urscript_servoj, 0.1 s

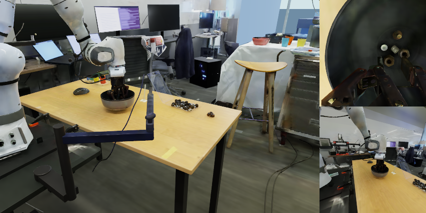R joints 11 19 -21 -137 14 154 67, 490 -103 33, 0 0 -100, 100 2 0, 32. Camera -316 -940 501, 75 53 -39, 58 -81 0
servoj([0.1939, 0.3305, -0.3683, -2.3868, 0.2522, 2.6942, 1.1692])
rq_move(156)

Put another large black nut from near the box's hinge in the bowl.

servoj([0.2112, 0.2871, -0.3905, -2.4054, 0.2220, 2.6679, 1.1908])
rq_move(157)
